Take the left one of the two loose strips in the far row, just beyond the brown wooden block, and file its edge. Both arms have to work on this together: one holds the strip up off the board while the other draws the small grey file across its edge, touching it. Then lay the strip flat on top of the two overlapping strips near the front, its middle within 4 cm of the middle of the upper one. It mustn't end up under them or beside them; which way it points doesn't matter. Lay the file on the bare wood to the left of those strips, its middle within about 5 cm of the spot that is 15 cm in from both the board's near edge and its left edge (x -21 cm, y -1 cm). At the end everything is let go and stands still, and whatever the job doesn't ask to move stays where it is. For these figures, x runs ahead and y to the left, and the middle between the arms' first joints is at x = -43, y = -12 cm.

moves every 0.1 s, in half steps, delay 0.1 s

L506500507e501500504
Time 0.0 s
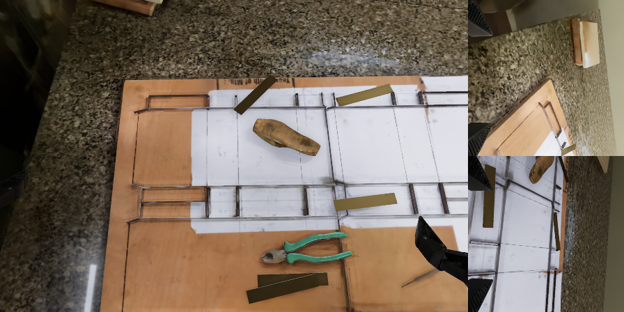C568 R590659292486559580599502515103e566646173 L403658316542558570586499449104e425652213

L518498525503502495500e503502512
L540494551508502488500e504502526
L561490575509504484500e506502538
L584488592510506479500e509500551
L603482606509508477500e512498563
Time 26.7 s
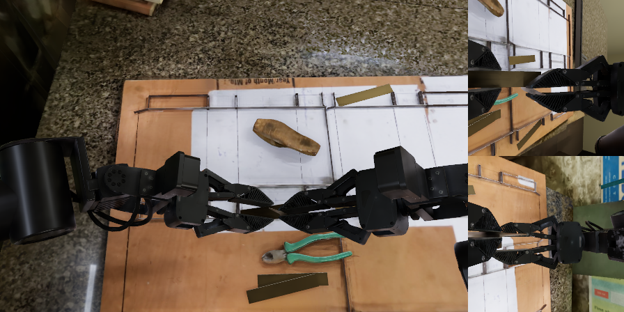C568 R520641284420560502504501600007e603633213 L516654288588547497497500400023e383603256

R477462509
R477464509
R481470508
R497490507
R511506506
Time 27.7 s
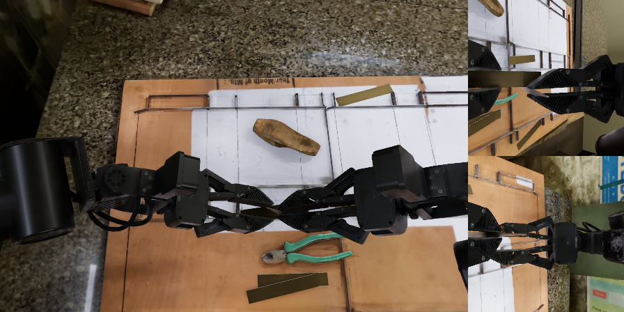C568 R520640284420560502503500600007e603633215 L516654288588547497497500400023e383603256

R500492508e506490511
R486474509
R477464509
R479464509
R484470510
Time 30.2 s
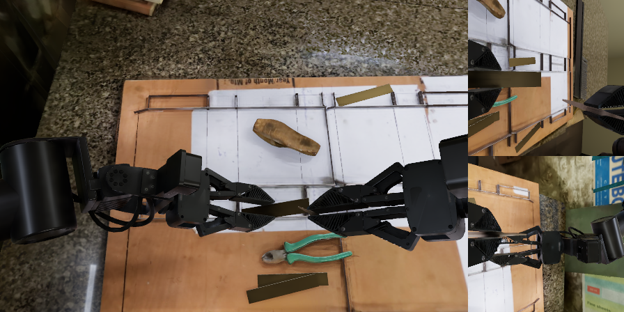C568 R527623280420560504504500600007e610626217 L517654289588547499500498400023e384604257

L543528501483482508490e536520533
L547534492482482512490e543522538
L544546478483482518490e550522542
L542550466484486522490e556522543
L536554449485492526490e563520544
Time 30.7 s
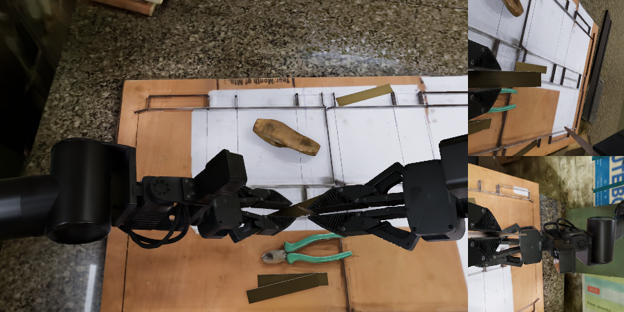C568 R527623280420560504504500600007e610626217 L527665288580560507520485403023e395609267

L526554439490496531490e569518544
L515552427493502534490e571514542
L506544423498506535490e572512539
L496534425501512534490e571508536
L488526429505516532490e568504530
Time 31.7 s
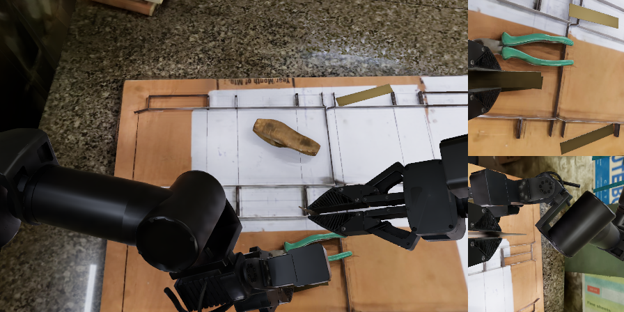C568 R527623280420560504504500600007e610626217 L525680262543590505515498401023e422612280

L498500490501504504490e511500504
L499502496
L497502497
L497502497
L497502497
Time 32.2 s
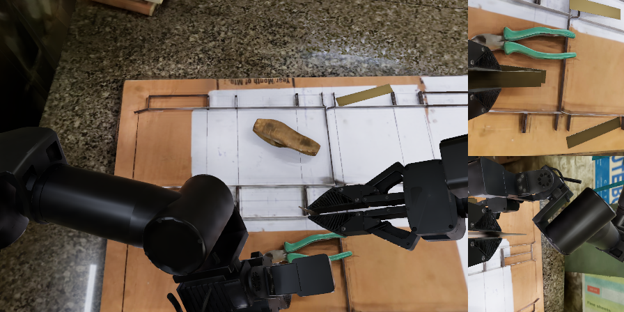C568 R527623280420560504504500600007e610626217 L524680260541591505512500401023e425613281

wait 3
L500504500
L500508500
L500510500
L500510498
L500508498
L500510498
L500510500
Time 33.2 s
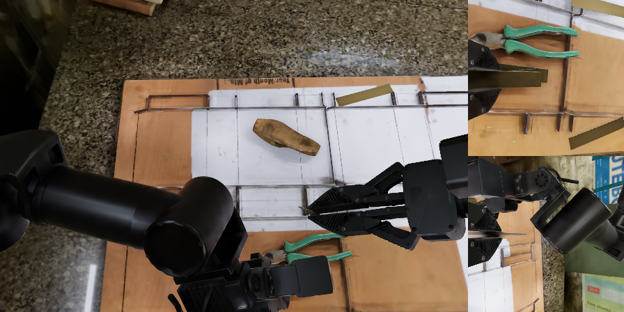C568 R527623280420560504504500600007e610626217 L524682260541591505512500401023e425613281

L500510498
L500510498
L500510498
L500510500
L500510500
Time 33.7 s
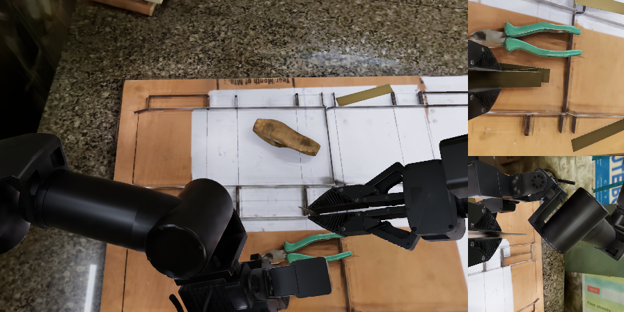C568 R527623280420560504504500600007e610626217 L524684260541591505512500401023e424614280

L500508500
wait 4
L500500500
hold
hold
L500498500
L500496500
hold
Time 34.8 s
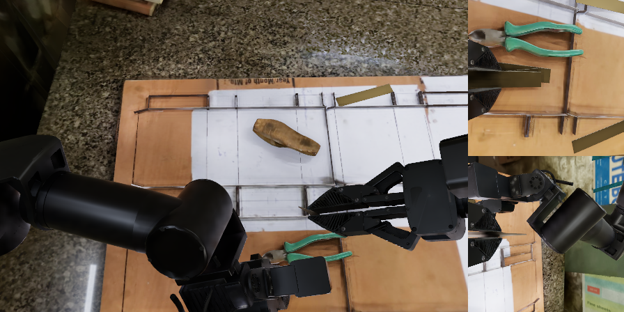C568 R527623280420560504504500600007e610626217 L524685260540591505513499401023e424615280

hold
hold
L500496502502500500514
L500496502500500500506
L502496498500502500508
L502494500
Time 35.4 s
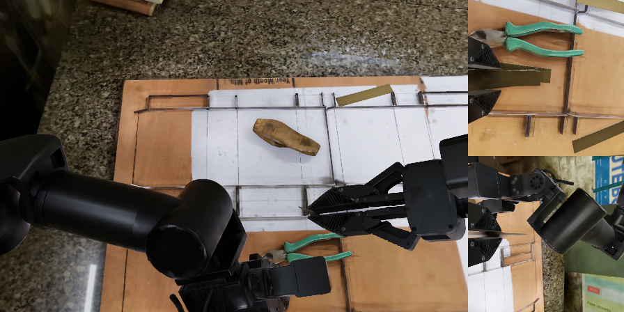C568 R527623280420560504504500600007e610626217 L524685260540591505513500401029e424614280

L502490500
L500484500
L483468508501500494509
L466456514501500487509
L437444528503498485514
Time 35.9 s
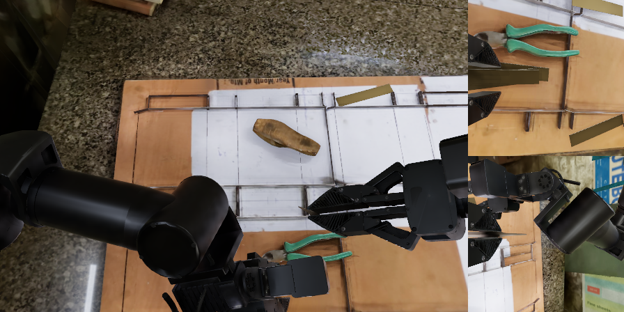C568 R527623280420560504504500600007e610626217 L521679260544590504511499401037e417611278

L417438533503498487510
L408434539505496487513
L406436539505496487509
L404436539503496487513
L404436539503496487509
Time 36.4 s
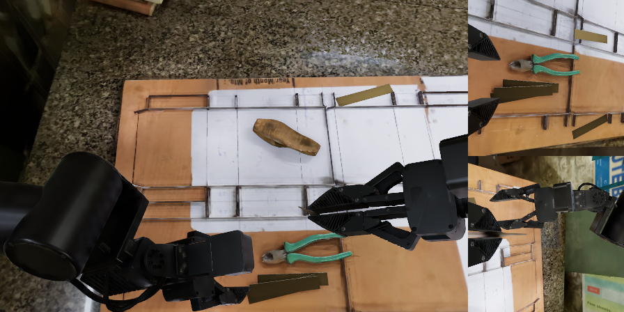C568 R527623280420560504504500600007e610626217 L501663267556583505511498401053e389598263

L403438542506494489513
L402440538506494489509
L400442538504496489513
L398444537502496489509
L398444539504494489506
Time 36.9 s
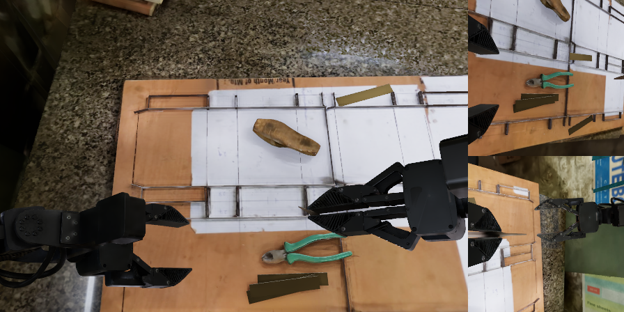C568 R527623280420560504504500600007e610626217 L479647275566575506510499400070e369579231

L398444541504492489500
L399446536502492489500
L400444538501494487500
L419454532503496487500
L436468526503494487500
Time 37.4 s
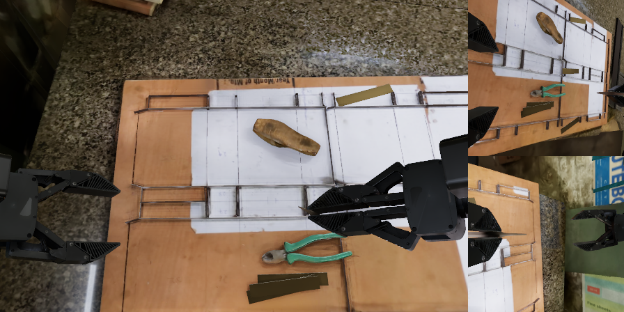C568 R527623280420560504504500600007e610626217 L457633283574566509512500401072e367567207

L468486511501496494500
L487498507
hold
hold
hold
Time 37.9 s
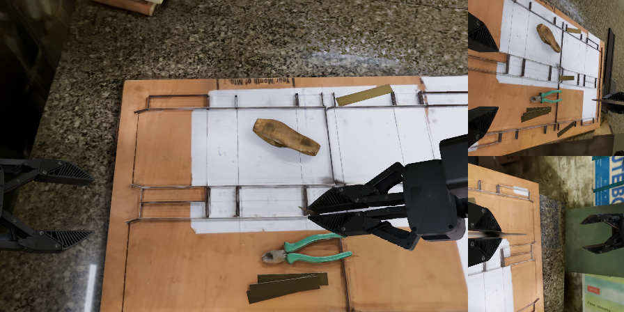C568 R527623280420560504504500600007e610626217 L453631284576564511514500401072e368566203

hold
R485518495508490492494
R469536488517480482494
R459550482518478480494
R455552481517480482494
R459548480513484485494
R457548481513484485494
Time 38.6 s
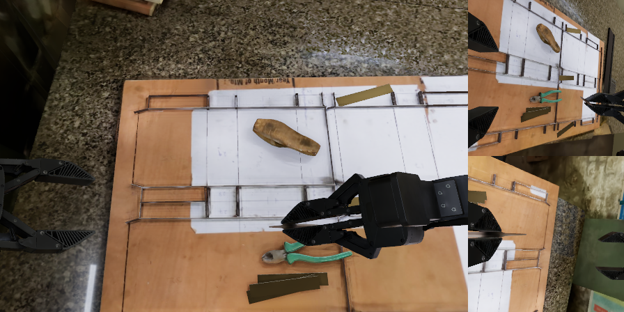C568 R519633277429570501489487599007e611624219 L453631284576564511514500401072e368566203

R455550481515482484494
R459546480513484485494
R459546480513484485494
R455550481515482484494
R457546481512482487494
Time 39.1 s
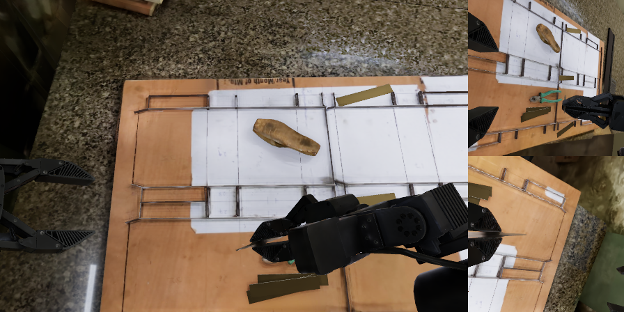C568 R509645274439579502474478594007e610623224 L453631284576564511514500401072e368566203

R455546479512482487494
R453550484515482484494
R457546483513484485494
R457546483513484485494
R453552484513484485494
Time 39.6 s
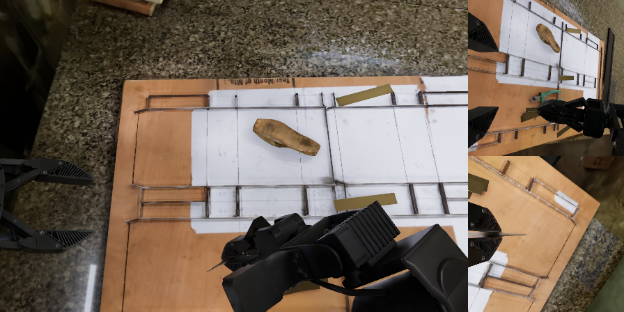C568 R497658270450586505457470585007e603624235 L453631284576564511514500401072e368566203

R457548483511484485494
R460550484513484485494
R456552487515482482494
R460550484511484485494
R459548489513484485494
